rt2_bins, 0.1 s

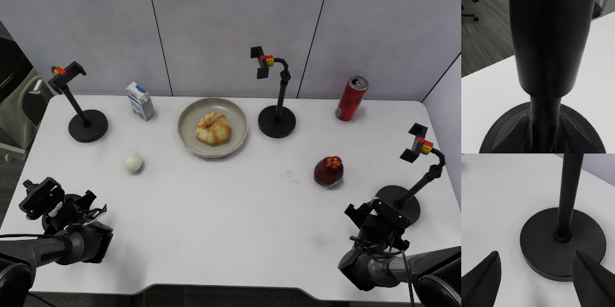R 292 -348 86, 73 -51 -46, -59 -81 -3, 51. L 268 420 98, 48 70 -52, 82 -57 0, 18. Camera -9 -4 846, 51 2 -86, 4 -100 -1

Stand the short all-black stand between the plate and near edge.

0 130 135 126 132 129 139 122 131 117 129 128 128 119 255
